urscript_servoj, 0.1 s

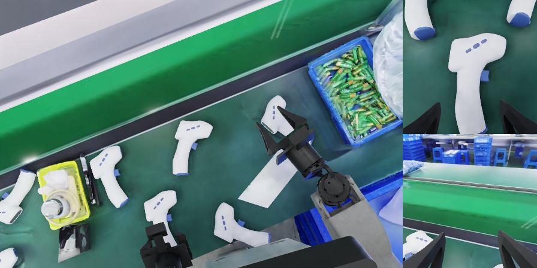R joints 38 -14 5 131 -6 -13 9, 393 -138 197, 91 37 -20, 37 -93 0, 58. L joints -51 33 -22 -138 40 31 -48, 195 173 71, 57 2 -82, 4 -100 0, 64. Camera 245 62 1303, 14 -4 -99, -26 -96 0
servoj([0.6585, -0.2434, 0.0944, 2.2842, -0.1009, -0.2303, 0.1539]) # right
rq_move(91) # right
servoj([-0.8840, 0.5776, -0.3788, -2.4056, 0.7036, 0.5359, -0.8352]) # left
rq_move(74) # left

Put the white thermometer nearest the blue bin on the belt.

rq_move(89) # right
servoj([-0.8606, 0.5324, -0.3658, -2.3530, 0.7038, 0.5711, -0.8121]) # left
rq_move(71) # left
